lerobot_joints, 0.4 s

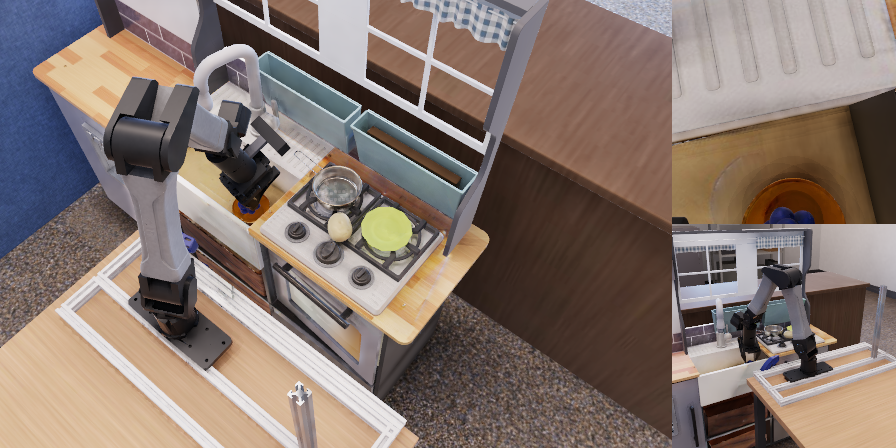R joints 26 107 48 -12 13 36, 293 126 -54, 38 -8 -92, -21 -98 -1, 39. Camera -163 -485 982, 43 34 -84, 63 -78 0
{"j1.pos": 26.0, "j2.pos": 107.5, "j3.pos": 47.7, "j4.pos": -11.6, "j5.pos": 13.4, "j6.pos": 35.8, "grip.pos": 53}

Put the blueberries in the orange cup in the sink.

{"j1.pos": 25.4, "j2.pos": 110.8, "j3.pos": 46.6, "j4.pos": -7.3, "j5.pos": 13.2, "j6.pos": 35.1, "grip.pos": 48}
